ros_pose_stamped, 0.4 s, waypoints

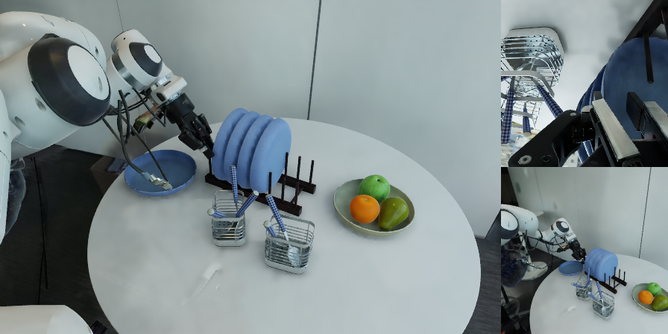R 709 180 153, 3 -61 -80, 97 22 -14, 30. Camera 10 -251 710, 73 33 -60, 41 -91 0
pose: {position: {x: 0.7090, y: 0.1797, z: 0.1532}, orientation: {x: 0.574, y: 0.754, z: -0.246, w: 0.204}}
gripper: {position: 0.0295}

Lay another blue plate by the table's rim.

pose: {position: {x: 0.7001, y: 0.1672, z: 0.1448}, orientation: {x: 0.576, y: 0.748, z: -0.262, w: 0.200}}
gripper: {position: 0.0000}
